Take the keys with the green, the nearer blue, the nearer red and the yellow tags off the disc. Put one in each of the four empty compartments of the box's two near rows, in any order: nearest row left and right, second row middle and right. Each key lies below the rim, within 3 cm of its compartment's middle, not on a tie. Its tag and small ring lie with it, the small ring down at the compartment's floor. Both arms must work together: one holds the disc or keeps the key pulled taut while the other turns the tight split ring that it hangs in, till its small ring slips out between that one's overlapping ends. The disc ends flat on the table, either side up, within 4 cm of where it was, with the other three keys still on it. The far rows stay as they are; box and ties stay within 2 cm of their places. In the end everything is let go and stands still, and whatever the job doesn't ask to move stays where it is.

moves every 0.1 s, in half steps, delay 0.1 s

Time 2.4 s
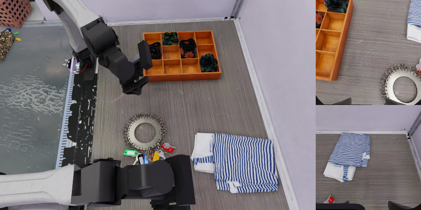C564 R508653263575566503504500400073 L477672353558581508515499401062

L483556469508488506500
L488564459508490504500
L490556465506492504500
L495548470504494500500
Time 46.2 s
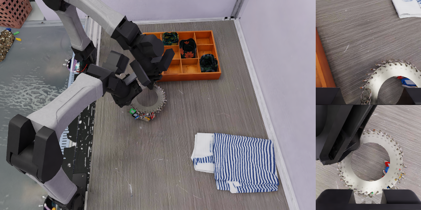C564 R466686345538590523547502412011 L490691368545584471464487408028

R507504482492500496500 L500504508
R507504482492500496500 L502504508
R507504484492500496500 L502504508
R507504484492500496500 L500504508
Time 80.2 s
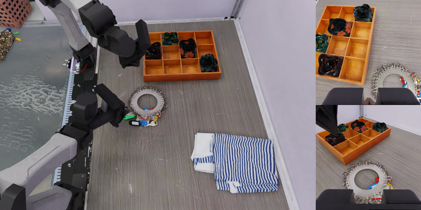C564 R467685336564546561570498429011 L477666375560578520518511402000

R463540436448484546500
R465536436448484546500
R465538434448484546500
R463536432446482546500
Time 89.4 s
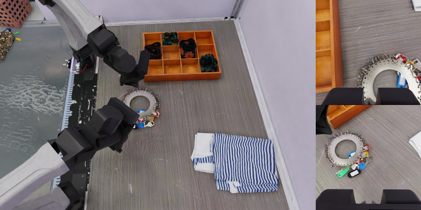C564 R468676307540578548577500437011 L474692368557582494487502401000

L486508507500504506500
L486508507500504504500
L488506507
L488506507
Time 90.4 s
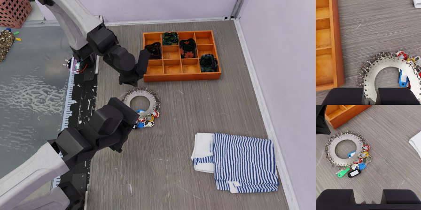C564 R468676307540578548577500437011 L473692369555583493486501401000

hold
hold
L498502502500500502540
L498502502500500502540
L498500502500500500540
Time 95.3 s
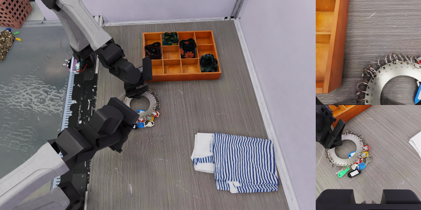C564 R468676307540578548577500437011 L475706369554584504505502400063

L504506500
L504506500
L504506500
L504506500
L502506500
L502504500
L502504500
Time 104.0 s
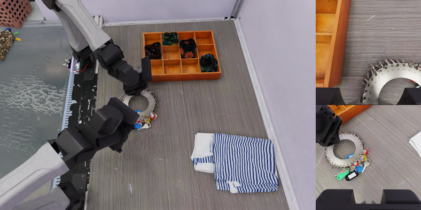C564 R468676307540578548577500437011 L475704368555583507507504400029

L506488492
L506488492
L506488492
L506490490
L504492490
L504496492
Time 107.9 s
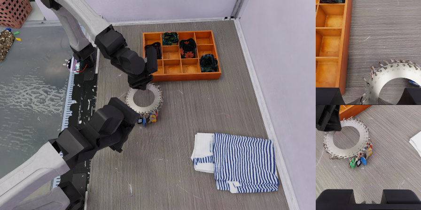C564 R468677307539579547577500437011 L482688368558581504503503400029

R539490564 L509490520516514511490
R543484568500504498500 L513496523517516513490
R539482560 L509504518515514513490
R543484566500504498500 L523508517512516511490
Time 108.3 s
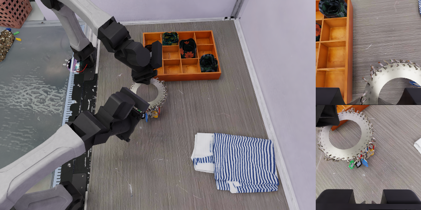C564 R473677316536582544577500437011 L487682370559581504497508400029

R543488568498506500500 L533516518510518510490
R535488558 L525520513508516510490
R535496560496504502500 L536518510506518508490
R535500560494504504500 L546514504502522506490
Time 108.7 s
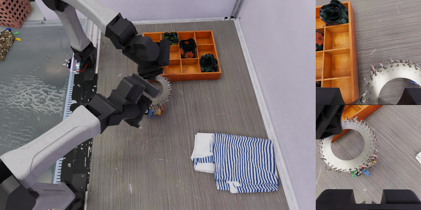C564 R480676325536583543576500436011 L492682374557582505492511401029

R533502556494504504500 L562510503500524504490
R522508541494502504500 L570510507500524504490
R509514520492502506500 L562514503500524504490
R507514516492502506500 L552520498500524504490
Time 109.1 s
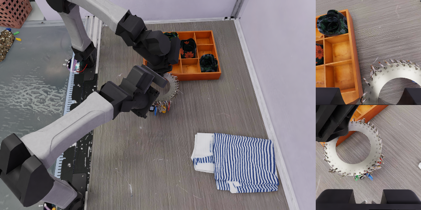C564 R485677333535584541576500435011 L501682377556583501484512402029

R507518516492502506500 L533532490500520504490
R507520516492502506500 L517540485500514506490
R507522516492502506500 L509542478500510506490
R509520516492500506500 L505542476500506506490
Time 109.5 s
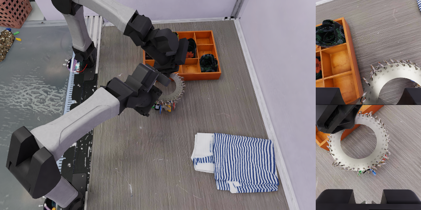C564 R486679334533587538575500434011 L507684377556583497477512403029

R507518516492500506500 L501538474500504504490
R507516516494500504500 L499534474
R505514512494500504500 L495532474
R503516512494500504500 L495534474500502506490
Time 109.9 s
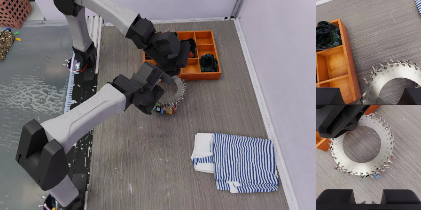C564 R488682336531588535575500434011 L509685376557582495476511404029

R505514514494500504500 L493536476502500508490
R505516514494500504500 L493534476502498508490
R503512512 L495530480500498506490
R502508508 L497524486
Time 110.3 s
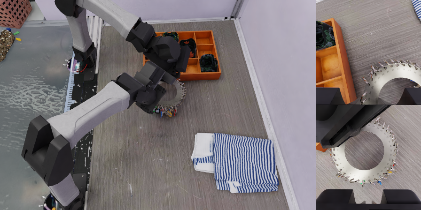C564 R489684337529589534575500434011 L508687373556583494474511404029

R500504506 L496522492
R500502508 L496522494502498506490
R500502508 L494522496502498506490
R502504508 L494522496502498506490
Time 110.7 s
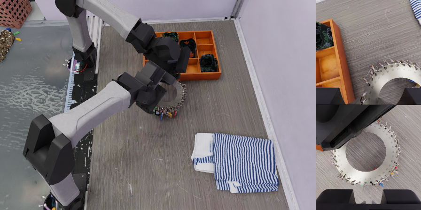C564 R489684337529590533575500434011 L509687372556582494474511404029

R502504508 L494522496502498506490
R502504508 L494522496502498506490
R502502508 L494522496502498506490
R502502508 L494522496502498506490
R500504506 L496516496
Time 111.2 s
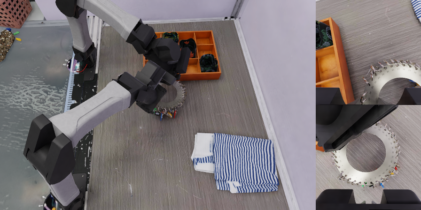C564 R489684337529590533575500434011 L508689372555583494474510404029

R498504504 L496508498
R498504504
R498504504
R498504504
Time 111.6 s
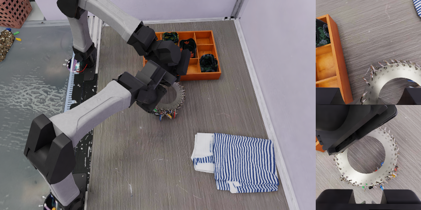C564 R489684338529590533575500434011 L508690371554584494475510404029

R498504504
hold
hold
hold
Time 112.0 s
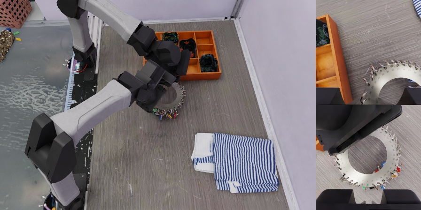C564 R489685338529590532576499434011 L508690371554584494475510404029

hold
hold
hold
hold
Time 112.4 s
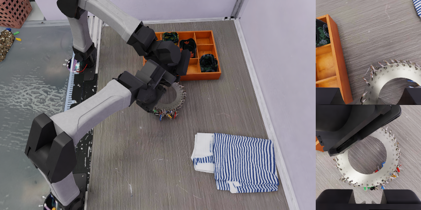C564 R489685338529590532575499434011 L508690371554584495475510404029

hold
hold
hold
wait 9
R502504506500502502500
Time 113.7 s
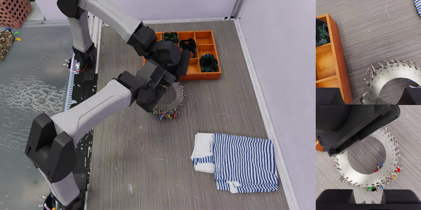C564 R489685338529590532575499434011 L508690371554584495475511404029

R503508514498504502500
R505512516
R503516514
R504514506
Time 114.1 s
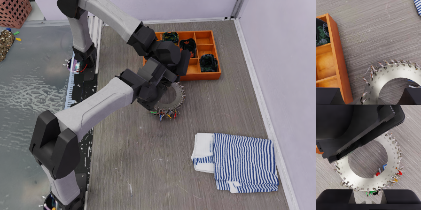C564 R489686340529591531575499434011 L508690371554584495475511404029

R506512504
R508510506
R510510508
R512512511
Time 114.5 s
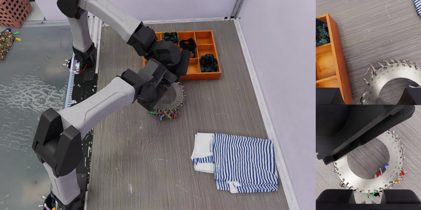C564 R489688340528591530574499433011 L508690371554584495475511404029

R512514511
R512510511
R510504508
R508502506
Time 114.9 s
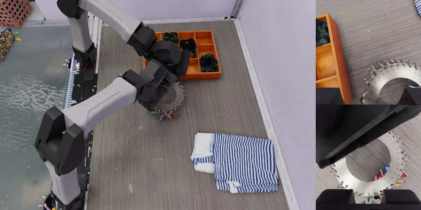C564 R490690341527592529574499433011 L508690371554584495475511404029

R508502506
R506502504
R506502504
R506502504
R506502504
R506502504
R506502502
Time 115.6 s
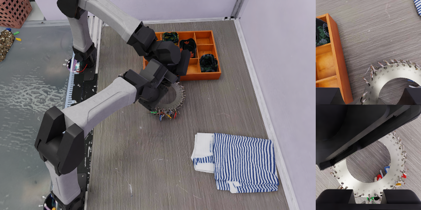C564 R490690341528591530574499433011 L508690371554584495475511404029

R504504500
R500504498
R498506498
R498506496
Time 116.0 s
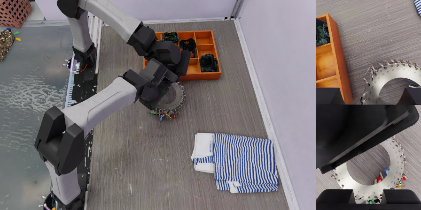C564 R491689342529590531574499433011 L508690371554584495475511404029

R498506496
R498506494
R498506494
R498506494
R498506496
R498506496
R496506496
R498506496
R498506496
R498506496
R498506496
R498506496498500502488
R498506496498500502488
R496506496
R496504496
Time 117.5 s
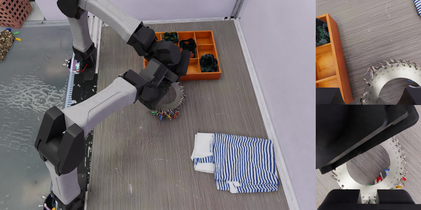C564 R491689343529590531574499433001 L508690371554584495475511404029

R496504496
R496504496
R496504496
R498500496506500494499
R500496496517500487499
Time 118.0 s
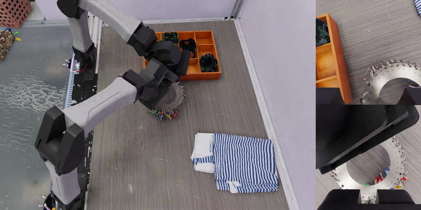C564 R491690343529590532574499433001 L508690371554584495475511404029

R498492496523500479499
R496482496527500475499 L502494496
R500480500529500473499 L502492498
R504480502531500471499 L504492498
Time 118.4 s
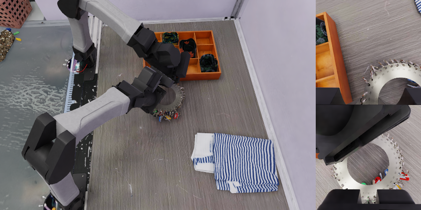C564 R490691342536585539574500433001 L507691371553584496474512404029

R506480504531500469499 L504492500
R508478504531500469499 L504492500
R508478506531500469499 L504492500
R510476506532500467499 L504492500
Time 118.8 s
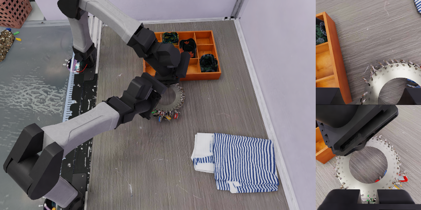C564 R490692341547571552574501433001 L507691371553585495474511404029

R510476506534502468499 L504492500
R510474508534502468499 L504492500
R510474508534500468499 L504492500
R510474508534500468499 L504492500
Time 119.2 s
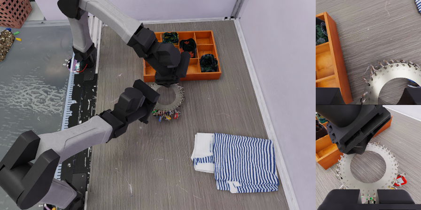C564 R490692341556556562574501433001 L507691371553584496474512404029

R510474506534500466499 L502494498
R510472506534500466499 L500494496
R510472508534500466499 L500494496
R510474510534500466499 L500494498
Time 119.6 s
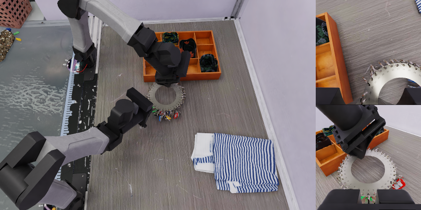C564 R490692341562540568574501432001 L508691371553584496474511404029

R510474510534500464499 L500496498
R510472508534500464499 L498496496
R508470508525500471499 L498496492
R506466506517500479499 L496496492
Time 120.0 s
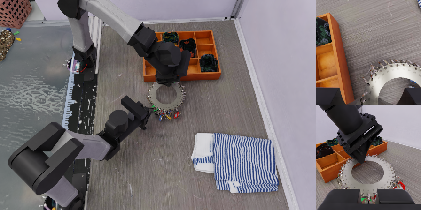C564 R491694342566519572574501432001 L508691372554584497475513404029

R506466504511500486499 L496496490
R504468506509498488499 L496498490
R504470506506498490499 L494498492
R504472508506498490499 L494500492
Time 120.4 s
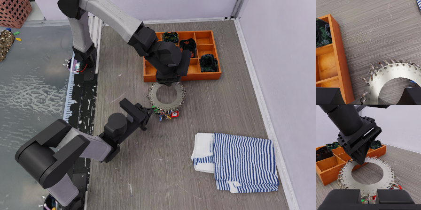C564 R491693342567515572573501432001 L509690372554584497475512404029

R504472506506498490499 L494500492
R502472508506498490499 L494500492
R502472508506498490499 L494500492
R502472508506498490499 L494500492
R502472508506498490499 L494500494
R502472508506498490499 L494500494
R502472508506498490499 L494502496
R502476506506498492499 L494502496
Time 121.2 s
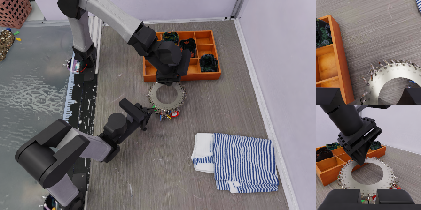C564 R491693342568514572573500432001 L509690372555584497476512404029

R502478506506498494499 L494504496
R502480506506498496499 L494506498
R502480506506498496499 L494506498
R502480506506498496499 L494506498
R502480506506498496499 L494506498
R502480506506498496499 L494506498
R502480506506498496499 L494506498
R502480506506498496499 L494506498
R502480506506498496499 L494506498
R502482506506498496499 L494506498
R502482506506498496499 L494506498
R502484506504498496499 L494508498
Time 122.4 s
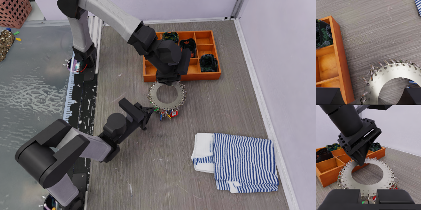C564 R492692342568513572573499431001 L509689372555583496476512404029

R502484504504498496499 L494508498
R502484504 L494508498
R500486506 L492508498
R500486506504498496499 L492508498
R500490506504498496514 L492508498
R502494504504498498511 L492508498
R492494494504498498509 L492508498
R481512479498500502495 L498504504
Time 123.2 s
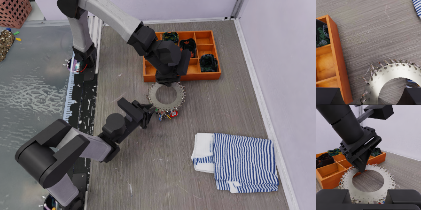C564 R492688343568506573573500432013 L508690371554584494474510404029

R479524477481500517500 L504498510504496498490
R485528479467500528500 L505494512506494498490
R493526488456502538500 L505492512506494498490
R494544490448502546500 L505490512506494498490
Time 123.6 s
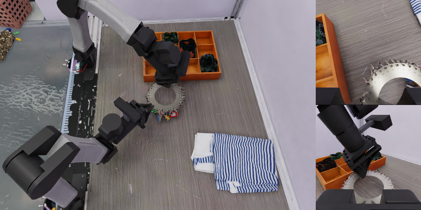C564 R491682342567506574574500433010 L507690370553584492473509404029

R489576481437502555500 L505488512506494498490
R479602469429502561500 L505484512506494498490
R474604463427502563500 L507484512504494496490
R470592459431502561500 L509484512504494496490
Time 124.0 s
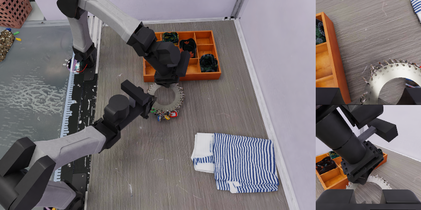C564 R493677346565525572574499433010 L507690370553585493473509404029

R468580456433502559500 L512482511504494496490
R466578452433502559500 L512484511504494496490
R466586448431502561500 L512482511504494494490
R463588442431504563500 L512482511504494494490
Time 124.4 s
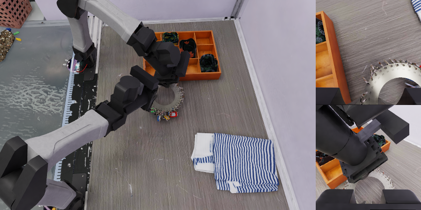C564 R494675348559545567575499434010 L507691370552585493473509404029

R461584438431504563500 L512482511504494494490
R461572436431506561500 L512482511504494494490
R459564434433504559500 L512482511504494494490
R457556432433504559500 L512482511504494494490
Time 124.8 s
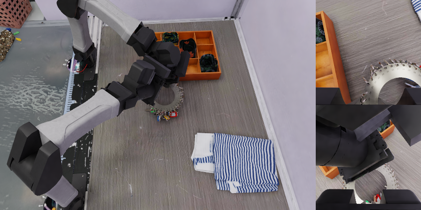C564 R494678349548569555576499435010 L507691370552585493473509404029

R455556428444506547500 L512482511504496494490
R455554428454506538500 L512484509504496494490
R455552428465506530500 L510488506502496496490
R465544440471506525500 L508490508
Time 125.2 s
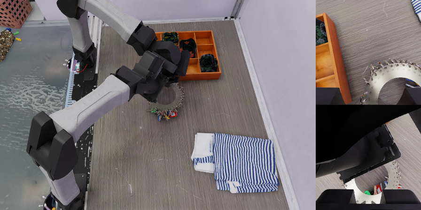C564 R493679347536584541576499435010 L507690370553585494474509404029

R474536451477506519500 L506492506
R478534457479506517500 L506492506
R480532459479506517500 L506492506
R480532459479506517500 L506492506
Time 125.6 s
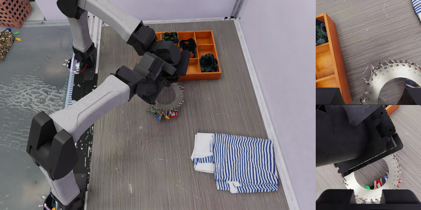C564 R491680346534585539576499435010 L507689370553585494474510404029

R480532459479506517500 L508492506
R480532459479504517500 L508492506
R482532461481504515500 L506492506
R482528463481504515500 L506494504
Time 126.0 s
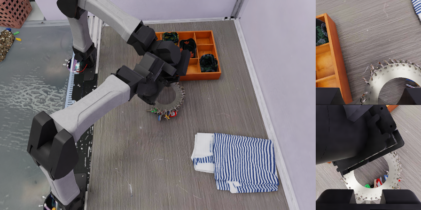C564 R491681345533587538576499435010 L507689371553585494474510404029

R482524465483504513500 L506494504
R482524467483504513500 L506494504
R484522467485504513500 L506494504
R483522469485504511500 L506494504
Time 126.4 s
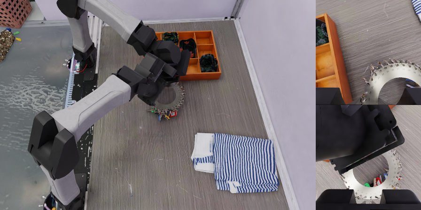C564 R491682344533587537575499434010 L507689371553585494474510404029

R483522469485504511500 L504494502
R483522469485504511500 L502496502
R483522469485504511500
R483522469485504511500
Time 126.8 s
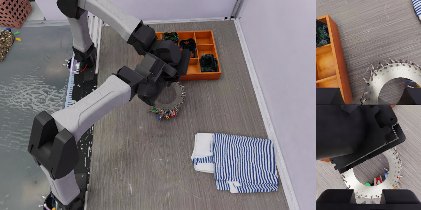C564 R491682344533587536575499434010 L508689371554584495474510404029

R483520471485502511500
R487518475488502509500
R491512484492500506500
R494504490
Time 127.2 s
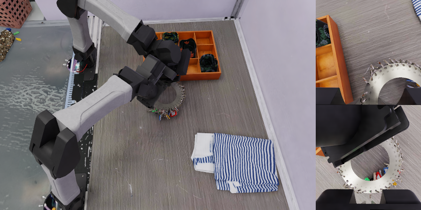C564 R489684341529590532575499433010 L508688371554584495475511404028

R496502492
R496502492
R496502492
R496502492
R500508494
R504514494
R504514496
R506518498
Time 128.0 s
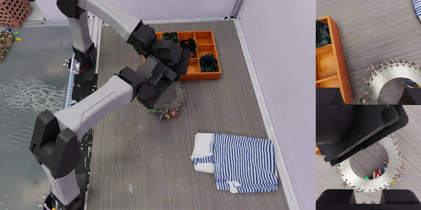C564 R490684341529590531574499433010 L508688371554584495475511404028

R506522502
R506524504
R506522506
R508522508
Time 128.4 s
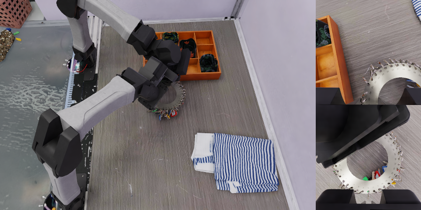C564 R490686341528591530574499433010 L508688371554584495475511404028

R508522506
R506520504
R504516502
R502514502
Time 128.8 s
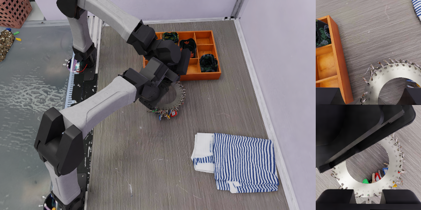C564 R491688341529591530574499433010 L508688371554584495475511404028

R502512502
R502512500
R502512500
R502512500
R502512500
R502512500
R502512500
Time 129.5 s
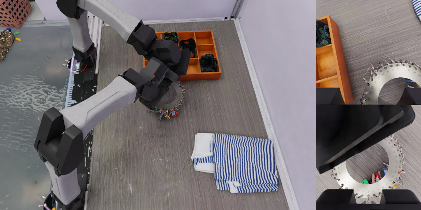C564 R491688342529591531574499433010 L508688371554584495475511404028

R500512500
R500508500
hold
hold
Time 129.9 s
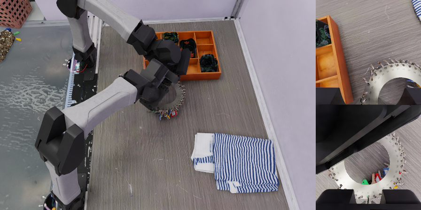C564 R491689341528591530574499433010 L508688371554584495475511404028

hold
R500506500
R498512500
R498512498
R496508498
